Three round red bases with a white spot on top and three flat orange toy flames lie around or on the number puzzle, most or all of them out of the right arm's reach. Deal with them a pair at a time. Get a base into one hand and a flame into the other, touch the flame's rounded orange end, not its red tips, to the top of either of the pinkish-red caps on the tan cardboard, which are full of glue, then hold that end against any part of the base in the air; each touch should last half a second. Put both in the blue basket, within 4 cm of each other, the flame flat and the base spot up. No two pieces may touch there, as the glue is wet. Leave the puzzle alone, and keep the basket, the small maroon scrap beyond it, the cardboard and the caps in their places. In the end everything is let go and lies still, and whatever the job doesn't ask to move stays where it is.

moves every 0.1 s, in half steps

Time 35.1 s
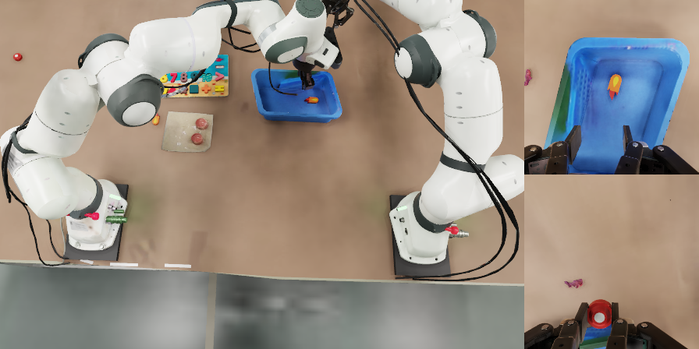C572 R557769468490594467595499470029e603676381 L535764417507600505524504403048e426671359

hold
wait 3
L493502504e498498501
L479504515500496500500e493492504
L458506534500490500500e482482510
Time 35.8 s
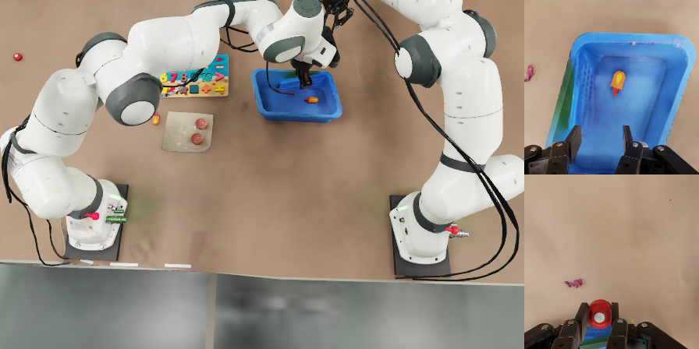C572 R557769468490594467595499470029e603676381 L532765419506600506526504404048e424670359

L435506551498486501500e471474515
L413510559498482501500e460466518
L395512562498480501500e451458516
L373516565498476501500e442450513
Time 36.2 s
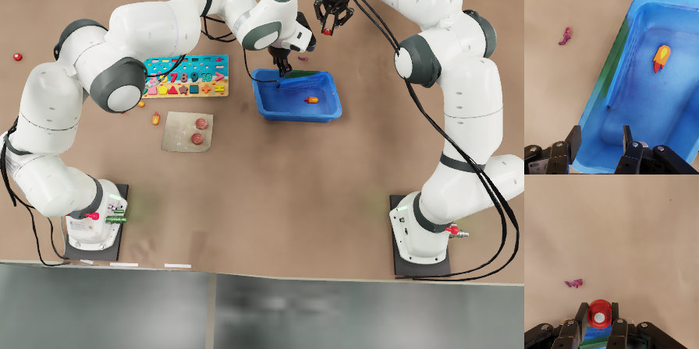C572 R557769468490594467595499470029e603676381 L512767432504600505540503408048e416663363

L354518563498472501500e435448511
L337520559500470500500e430444505
L321522547500468500500e425442499
L309522533498466501500e423444490
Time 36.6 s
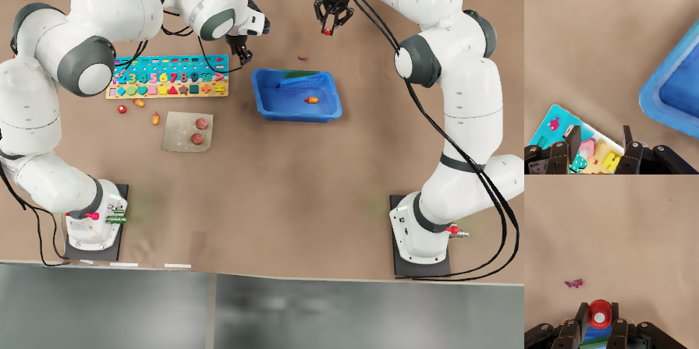C572 R557769468490594467595499470029e603676381 L475772444501600505561503421048e401652363

L303524517498464501500e422446483
L302524497497464500500e424450476
L302524478499464498500e426452466
L306524462499462498500e428454459
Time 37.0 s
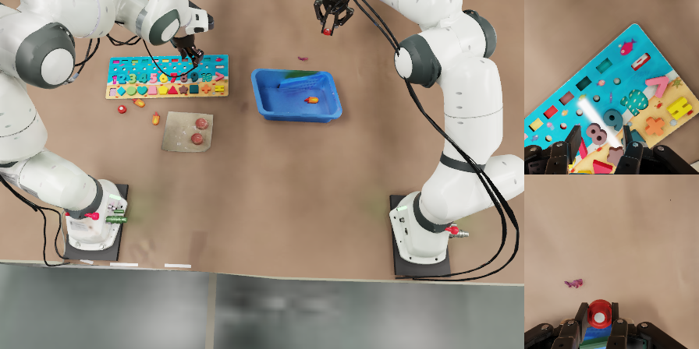C572 R557769468490594467595499470029e603676381 L432777444500600503581502442048e386642358

L317524444499462498500e437460454
L334526430497464500500e444466451
L353522421499466498500e450470448
L371522416500468500500e457474447
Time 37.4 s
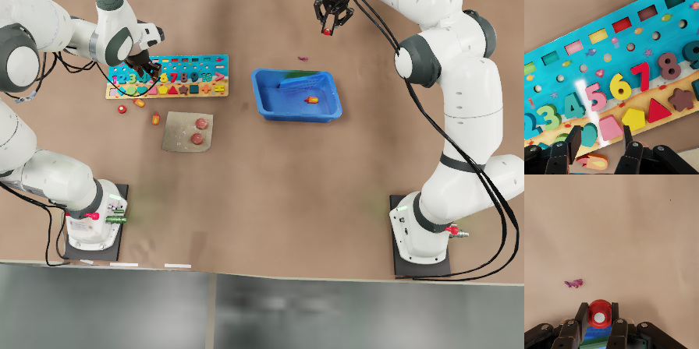C572 R557769468490594467595499470029e603676381 L397782429499600501594501467048e374635349

L389520414500472500500e466478448
L410518417500476500500e475484453
L429514430499478498500e480488459
L446510441499482498500e487490466
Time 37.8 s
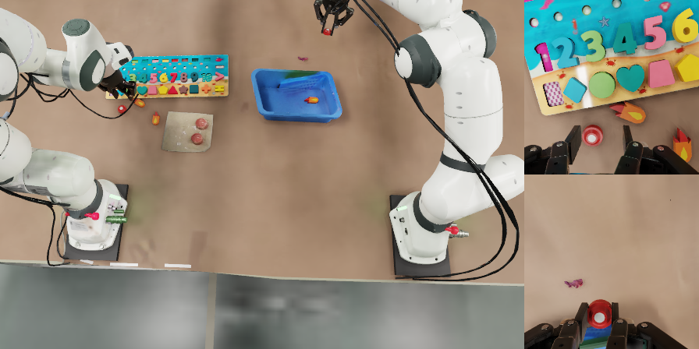C572 R557769468490594467595499470029e603676381 L378786412500600500599500486048e369631340

L466506458500488500500e492494475
L482504476e495496485
L493502492e499500496
hold
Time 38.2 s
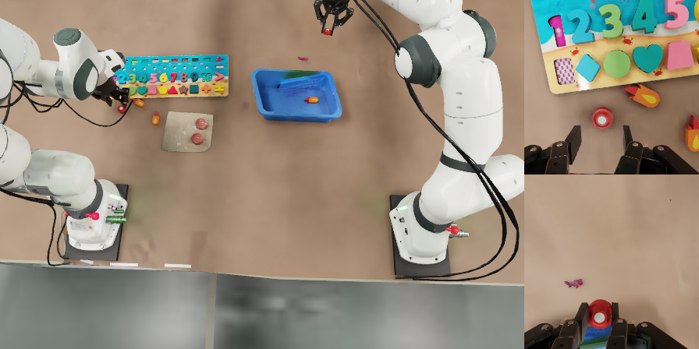C572 R557769468490594467595499470029e603676381 L375787407500600500600500490048e368631336

L501498504
hold
hold
hold
hold
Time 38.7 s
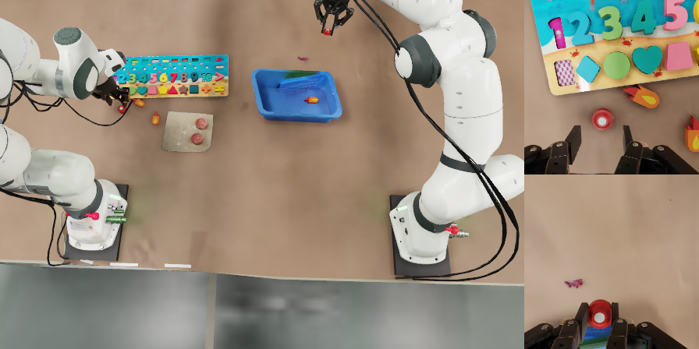C572 R557769468490594467595499470029e603675381 L375786408500600500599500490048e368631336

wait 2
R499500498e500496497
R492502494503500500490e496486493
R483506483506498498490e493474482
R475510471509496495490e488460474
R472512461509496492490e487452466
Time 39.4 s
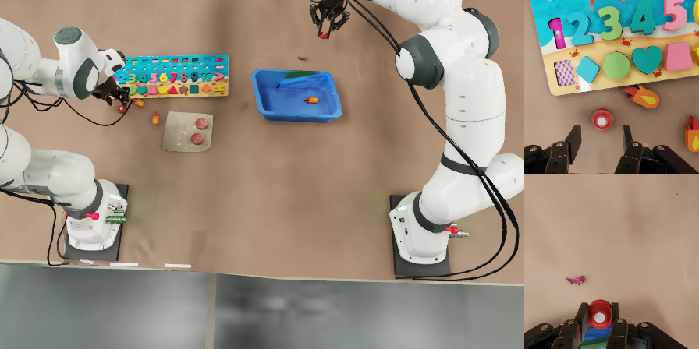C572 R553770464493595471596498472029e601670377 L375787408500600500599500489048e368631336

R471512451510496494490e489446459
R472512440513494494490e489440451
R473514429515492495490e493434443
R475516419516492494490e496434437
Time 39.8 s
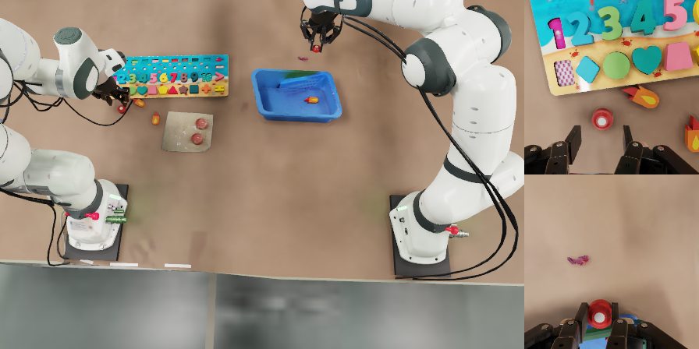C572 R547772451499598479597497477029e599658367 L375787408500600500599500489048e368631336

R481516414517490496490e500438436
R486516407516488497490e505440432
R489514401514490498490e511444433
R494514405516490500490e513452436
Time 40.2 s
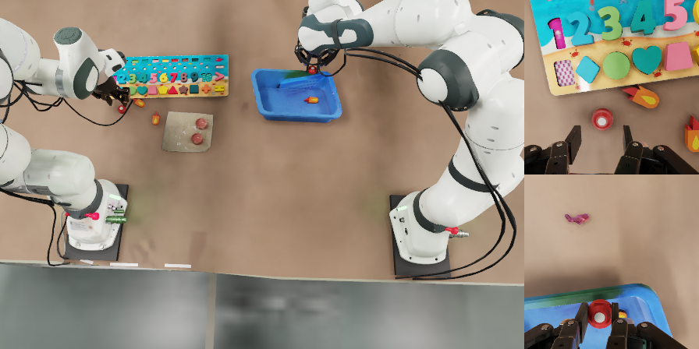C572 R543775432502599490599497485029e600646353 L375787408500600500599500489048e368631336

R498512406514488501490e517456437
R502510411513488502490e520462443
R506510424510490502490e518470453
R506508437508492501490e515478463
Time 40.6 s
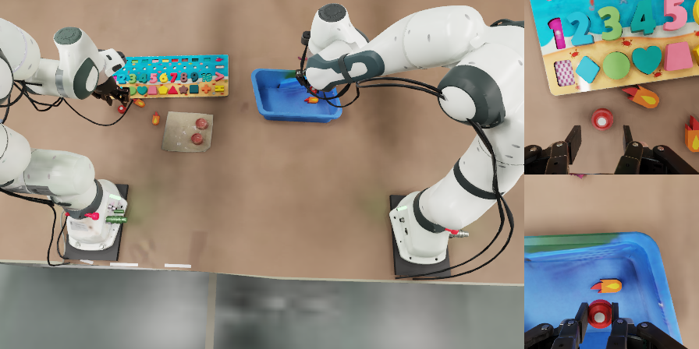C572 R544778414501600498600499494029e603639342 L375787408500600500599500489048e368631336

R505506454506494500490e513484473
R502502475e508492485
R501500492e503496495
hold
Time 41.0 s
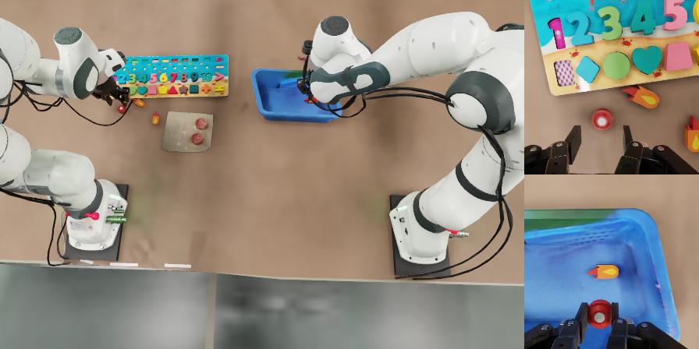C572 R545778409501600500600499496029e605637340 L375787408500600500599500489048e368631337

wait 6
R498520501 L500508500
R498540501 L498514501
R495552504 L497516503
R495548504 L497514503
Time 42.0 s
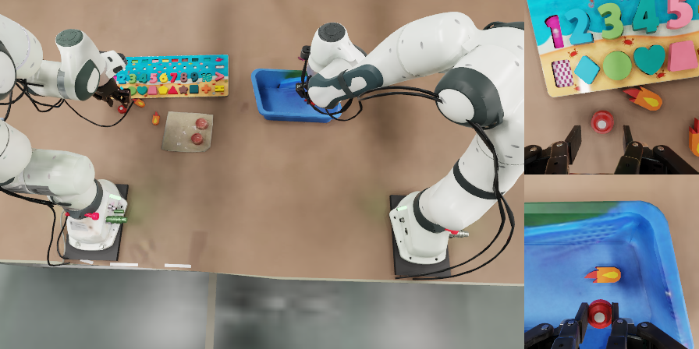C572 R544786409501600500600499496029e601640343 L374789408500600500599500490048e368632340

R495540504 L498512501
R497544503501498502490 L498514501
R497538503 L497516503
R497532503 L497516503
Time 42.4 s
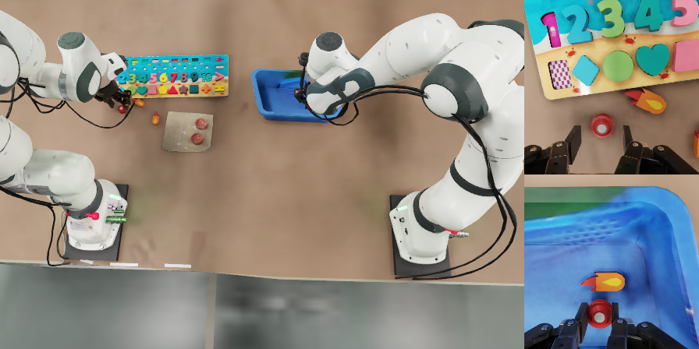C572 R544794409501600500600499496029e598644347 L374792408500600500599500489048e368633344

R498518504 L497520503
R500514503 L498524501
R501508502500500500514 L498522501
R500506500500500500508 L498514501
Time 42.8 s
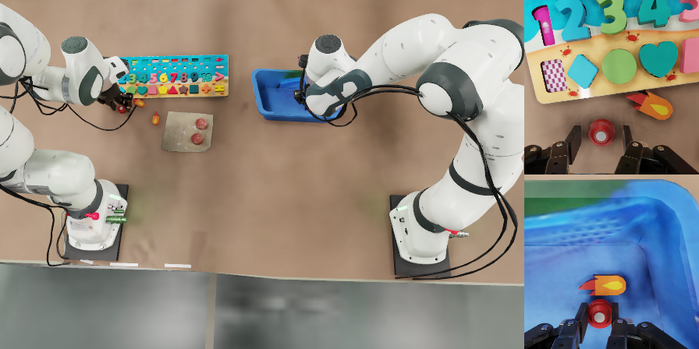C572 R544796409501600500600499496033e597645349 L374797408500600500599500489048e368634349

R498504501501500502508 L498506501500500500460
L498504501500500500460
R500486500 L498502501500500500460
R500470500 L498500501502500499465
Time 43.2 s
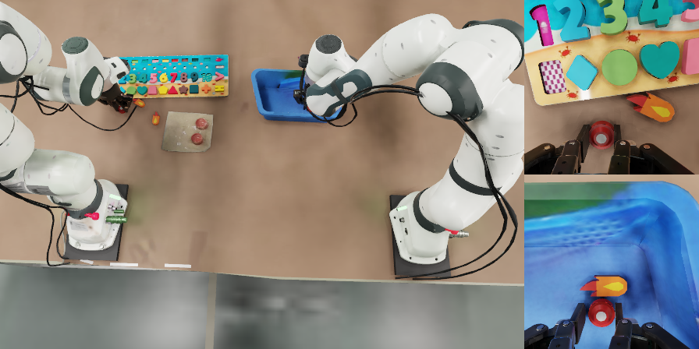C572 R543795410500600501600500496036e597644348 L374797408500600500599500489029e368635350

R502444499 L499500498502500499471
R503432497 L499500498500500500471
R503446497 L502500499500500500471
R502448496 L502488499
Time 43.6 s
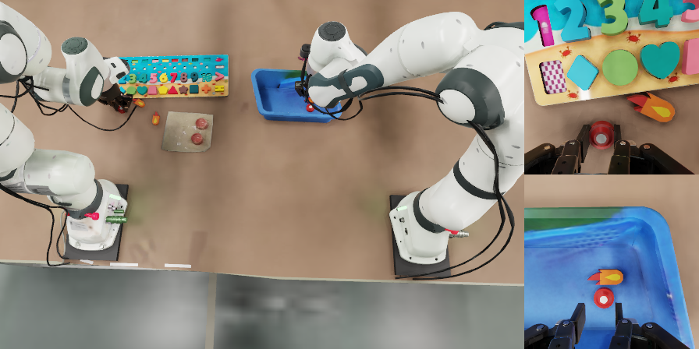C572 R544783410500600501600500496036e603639342 L374797408500600500599500489029e368635350

R500450497 L500478500
R500444497 L499472498
R500468497 L500484497
R500462497 L510462496500516500490
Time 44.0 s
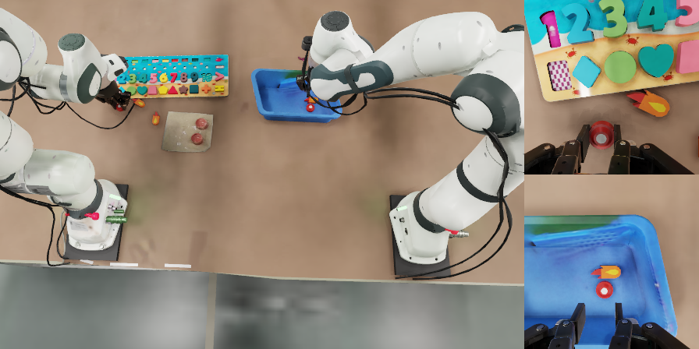C572 R544774410500600501600500496036e607636337 L374793408500600500599500487029e368633344

R499436498 L520432499500532500490
R500442497 L516440497500520500490
R500480494 L503478495
R497516497 L497514497
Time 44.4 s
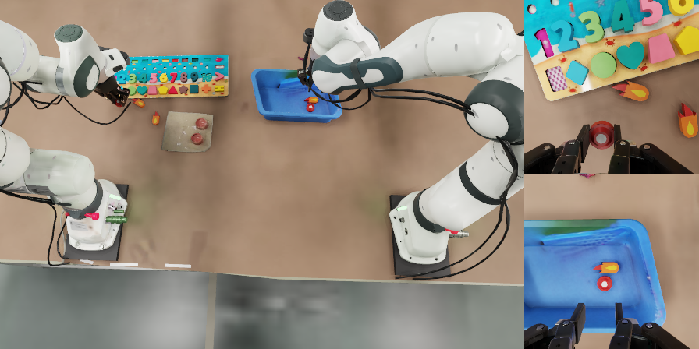C572 R544766410501600501600499496036e610634333 L377785408500600500597500476029e368630333

R496506501 L500506503
R497494500 L500496503
hold
hold
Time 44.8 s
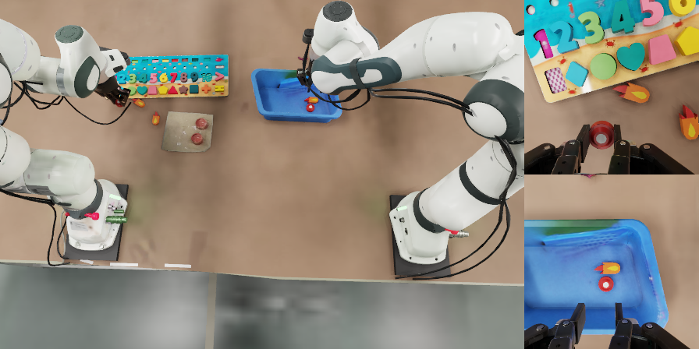C572 R544766410500600501600500496036e609634334 L377785408500600500597500476029e368630335

hold
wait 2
L507500502500506500490e501500502
L528500508500520500490e505502509
L561500516500536500490e513504518
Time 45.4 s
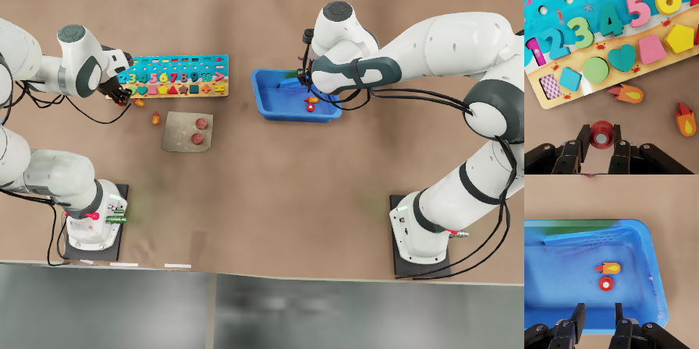C572 R544766410500600501600500496036e610634334 L380784409500600501594500465029e369631335

L593500522499552498490e519506528
L617502523499566498490e527510535
L638504513499576498490e536512535
L656506500498582501490e547514533
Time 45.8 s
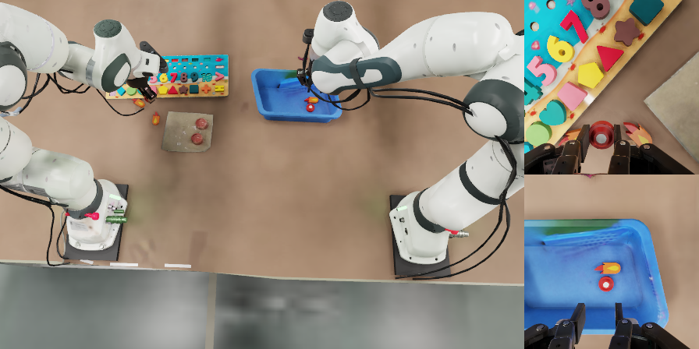C572 R544766410500600501600500496036e610634334 L406784412501600500563500423029e375632341

L667506485498588501490e556516528
L672506473500592500490e564518519
L671508456500590500490e566518512
L657510443500584500490e565520505
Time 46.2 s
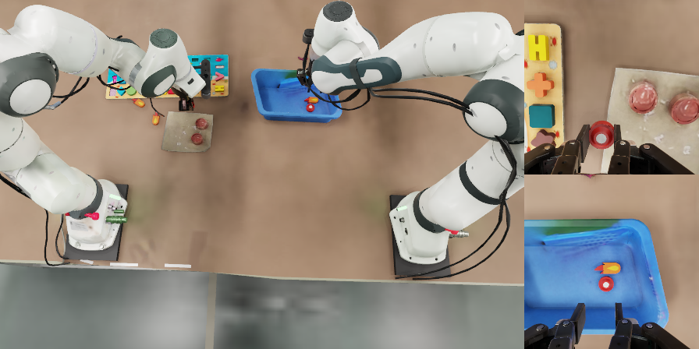C572 R544766410500600501600500496036e610634334 L442785404501600500499500400029e387636344

L644508434498578501490e562520499
L626508431500568500490e554518493
L601508436500556500490e546516489
L570508450500542500490e535512491
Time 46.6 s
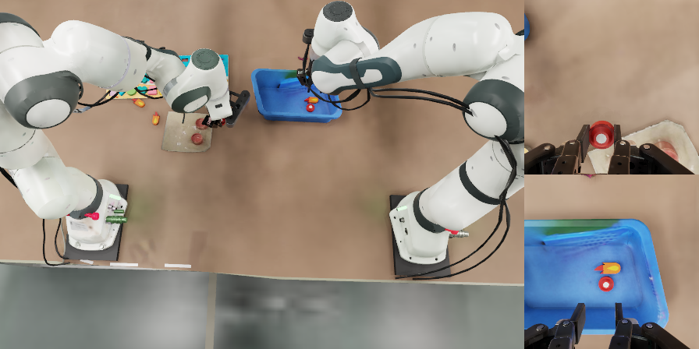C572 R544766410500600501600500496036e610634334 L467786389500600500452500412029e397639342

L539506472501524502490e522508494
L512504492501508502490e510504499
hold
L498504501
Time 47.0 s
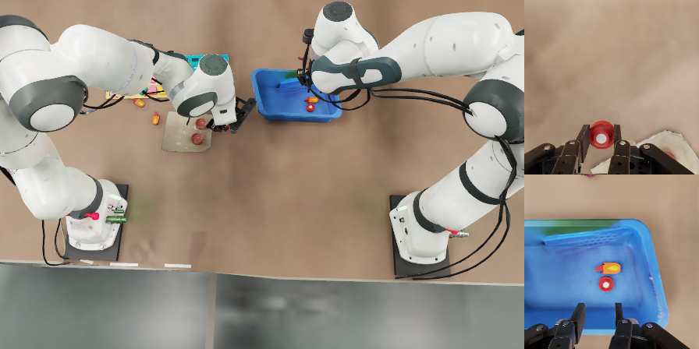C572 R544766410500600501600500496036e610634334 L470787387500600500446500416029e400639341

hold
hold
hold
hold
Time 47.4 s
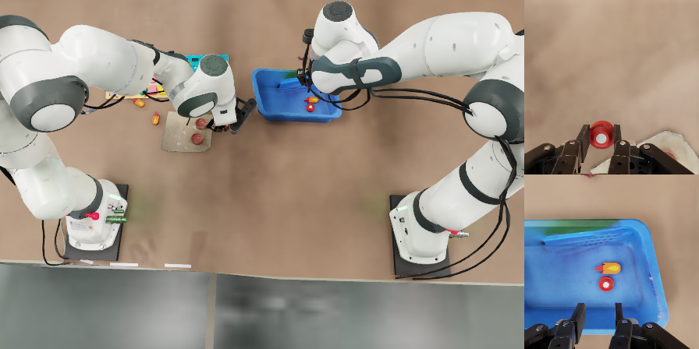C572 R544766410500600501600500496036e610634334 L470787387500600500446500416029e400640342

hold
hold
L501522502
L501544502
L501548502
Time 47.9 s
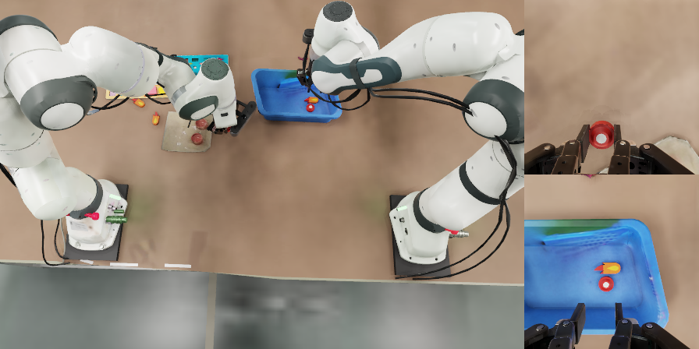C572 R544766410500600501600500496036e610634334 L470793387500600500446500416029e403642343

L501534502
L501512502
L500510500
L500508500500500500514
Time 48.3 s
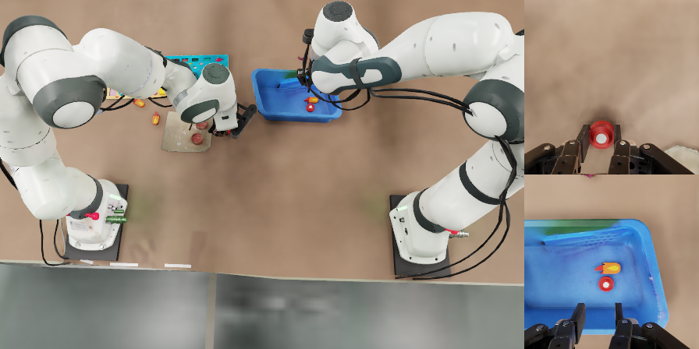C572 R544766410500600501600500496036e609634334 L470797387500600500446500416029e406644345

L500506500500500500513
L501502502500500500513
L500500500500500500506
L500486500
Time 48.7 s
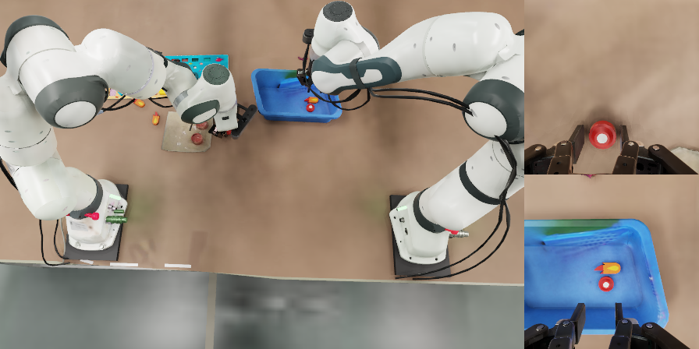C572 R544766410500600501600500496036e609634334 L471797387500600500446500416042e405644345

L500470500
L487438500498516501500
L476418500497532503500
L479444500496520501500
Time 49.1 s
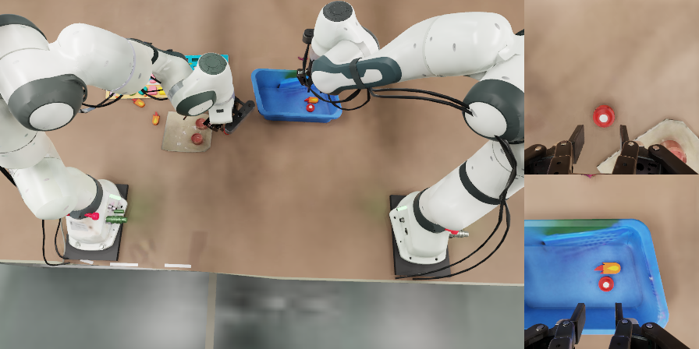C572 R544766410500600501600500496036e609634334 L469785388499600500436499423042e399639342

L490484498
L503514495
L503506497
L502494499
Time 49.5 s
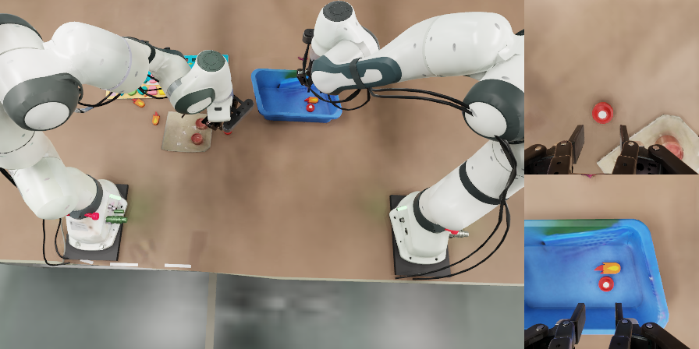C572 R544766410500600501600500496036e609634334 L468785388499600499435499424042e397638341

L497498497
hold
hold
hold
L498500501502502499500e500500500
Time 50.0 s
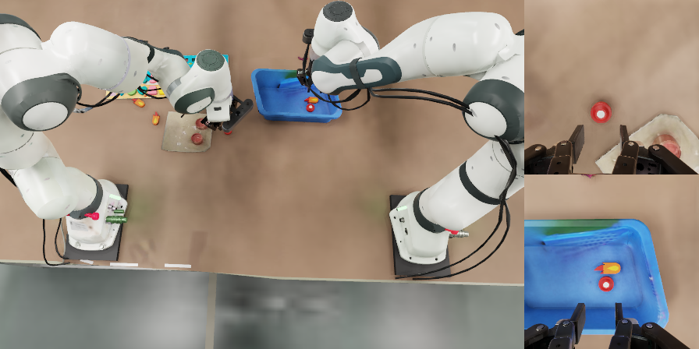C572 R544766410500600501600500496036e609634334 L468785387499600499435498424042e397638341

L490500506500506500500e496498501
L475500514500510500500e490496501
L461498523498514501500e483494502
L452498523498518501500e477492501
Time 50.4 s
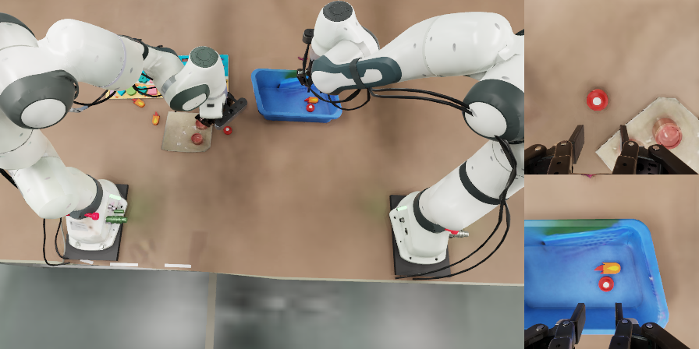C572 R544766410500600501600500496036e609634334 L463785391499600498429498430042e395638342

L443498526498520501500e474490501
L436498527500524500500e472490498
L430498526500528500500e469488498
L423500524498530501500e469488498
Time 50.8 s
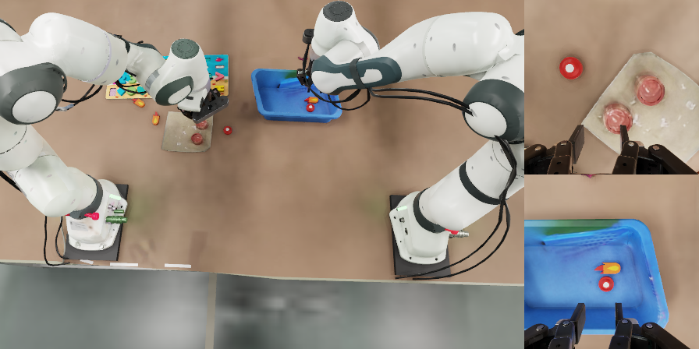C572 R544766410500600501600500496036e609634334 L449785396498600498417497445042e390636342

L420500524498530501500e468490496
L419498520497530500500e468490493
L417500514497532500500e468490491
L418500512497532500500e470490489
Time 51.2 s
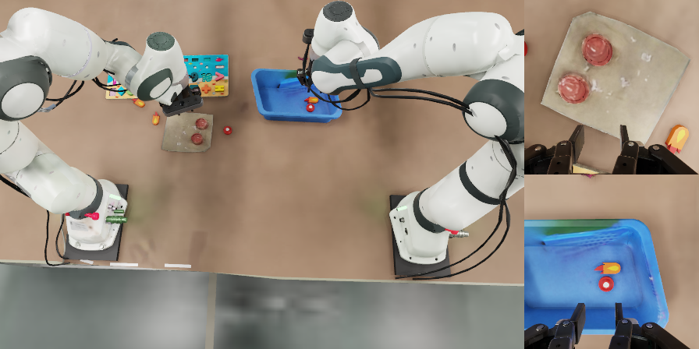C572 R544766410500600501600500496036e609634334 L432785400497600496406495466042e383634341

L423500509499530498500e471490488
L426500503497528497500e473492487
L431500499496528498500e474492485
L438500498497526500500e478494487
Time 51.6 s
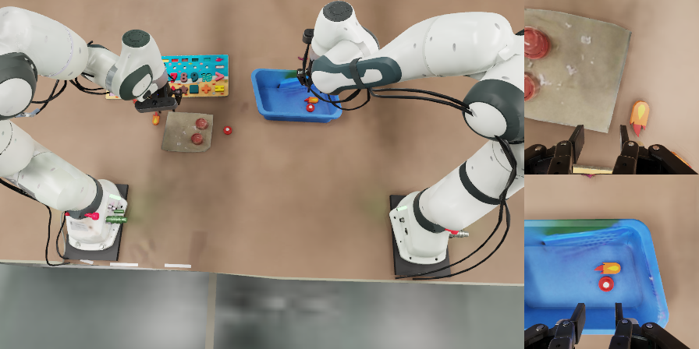C572 R544766410500600501600500496036e609634334 L417786401497600494401496487042e378632339

L446500496499522498500e481494487
L452500494499520498500e484494487
L461500494499516498500e487496491
L475500495499510498500e492498494
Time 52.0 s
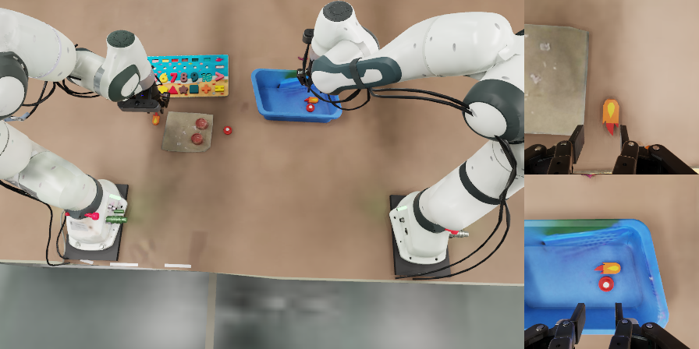C572 R544766410500600501600500496036e609634334 L408786400497600494400497501042e375631337

L487500498e496498495
L494498500e497500497
hold
hold
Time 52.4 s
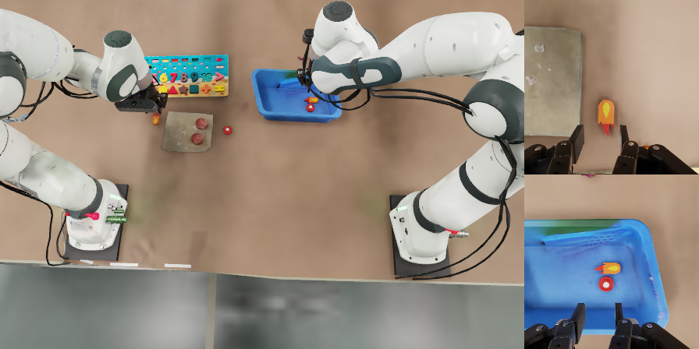C572 R544766410500600501600500496036e609634334 L406786400497600494400497502042e375631337

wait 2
R490502501e494502505
R462504501499506498500e481510514
R422508501499514498500e458520525
R384514497499518498500e438532535
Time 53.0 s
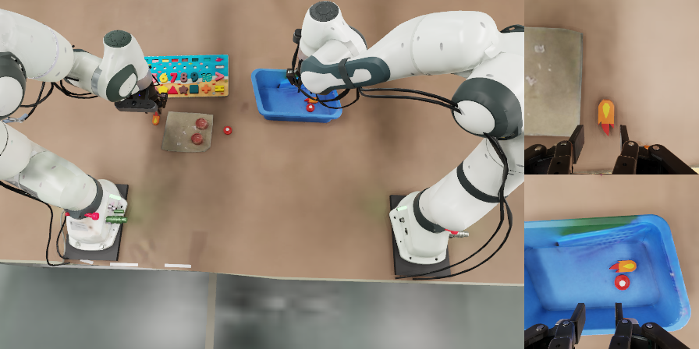C572 R532767409500600500599500490036e603637337 L406786400497600494400497502042e374631337

R362520490502522499500e425542536
R348528480502524499500e416552531
R340532464500526497500e407560524
R342538452499528498500e408566516
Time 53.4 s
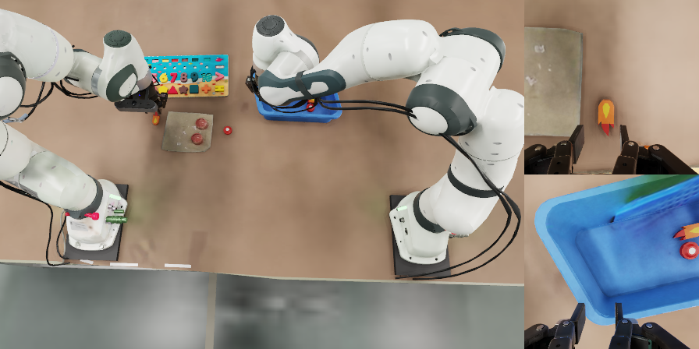C572 R500774402500600499596500471036e586648343 L406786400497600494400497502042e374631337

R352538445502526499500e413568506
R371540440502524499500e424566497
R394534441502520499500e435558492
R424526455502516499500e454546492
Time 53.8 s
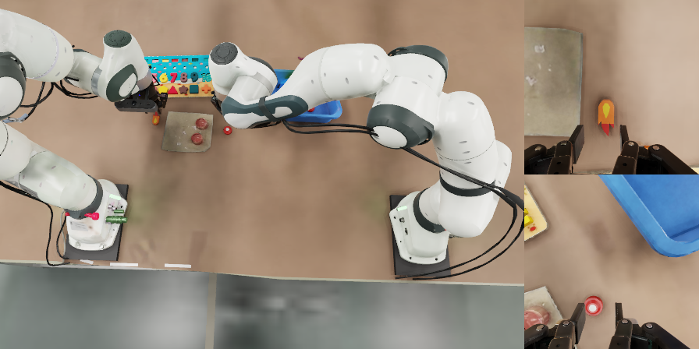C572 R474782389500600499590500456036e572660342 L406786400497600494400497502042e374631337

R458514476502510499500e475528495
R486504493e490510498
R500498503
R503496503
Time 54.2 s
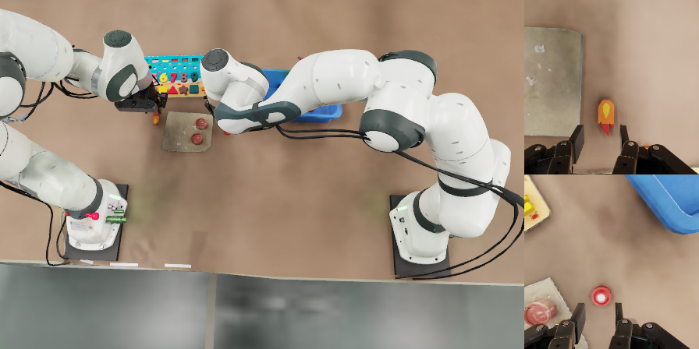C572 R471784387500600499589500454036e569663342 L406786400497600494400497502042e374631337

hold
hold
hold
hold
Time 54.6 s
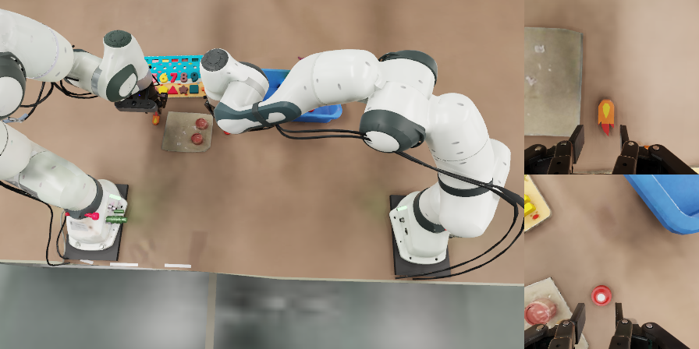C572 R471783387500600500589500454036e569663342 L406786400497600494400497502042e374631337

hold
hold
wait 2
R498522501500500500511 L497526497507504496492
R496540501500500500511 L495552494513506494492
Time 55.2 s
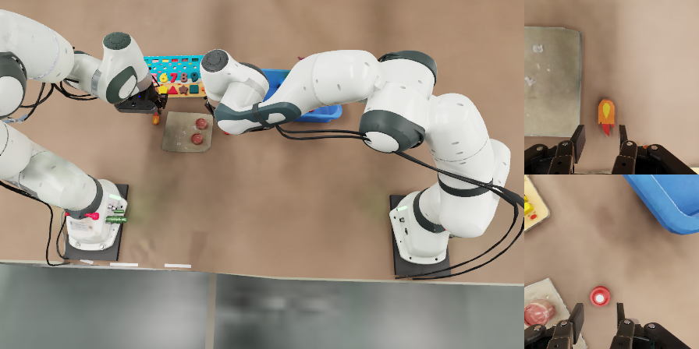C572 R471785387501600500589499454044e568664342 L406789400498600496400498503037e375632338

R493556501500500500508 L493558495512502495495
R491552502 L498540501
R494536502 L504516507
R494528502 L503512503
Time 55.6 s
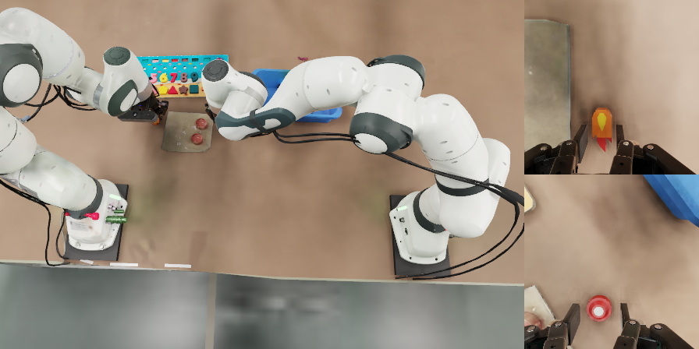C572 R470795387501600500589499454048e565669343 L405796399500600500400500504034e379634345

R496520501 L501512502500500500466
R496516501 L503508503500500500466
R497510503500500500460 L501504502500500500469
R497506503500500500460 L501502502500500500479e489502509
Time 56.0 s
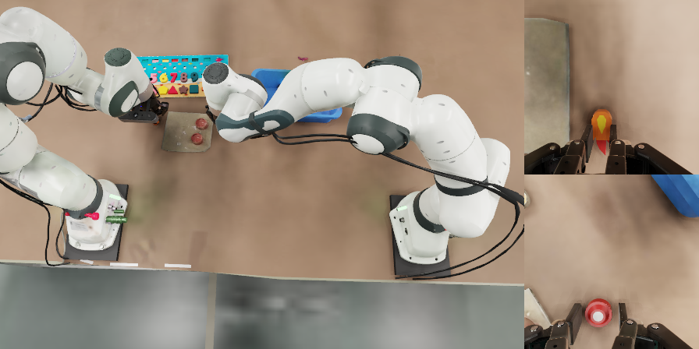C572 R470797387501600500589499454039e565670344 L406797399500600500400500504021e379634346

R497504503500500500460 L501502502500500500479e489502509
R498502501500500500467 L497502503500500500479
R498502501500500500471 L500488500
R498502501500500500471 L509472498
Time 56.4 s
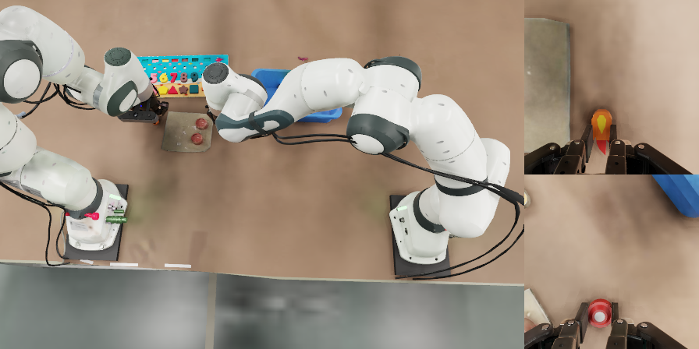C572 R470798387501600500589499454029e565670344 L406796399500600500400500503021e377634345

R498488501500500500471 L507446496498486504490
R500474500 L511432491497472508490
R502474499 L512450490499480508490
R513450502492504507490 L529450485499480511490
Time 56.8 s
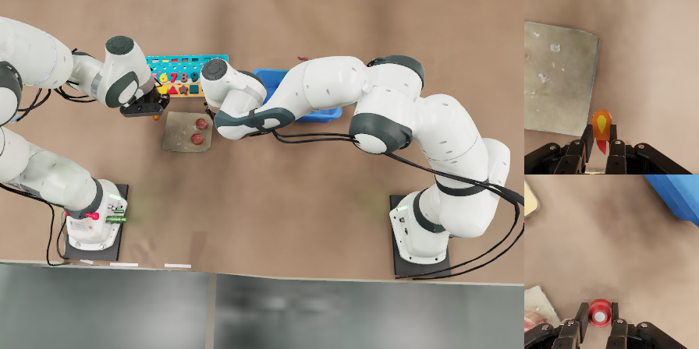C572 R470793388500600499588499453029e567668344 L409784397496600498401496488021e374630331

R519428507482506513490 L543442476498468513490
R540416518478506517490 L563418469497464515490
R552430521478508514490 L558416469499464514490
R550464515481508514490 L525460486499480508490
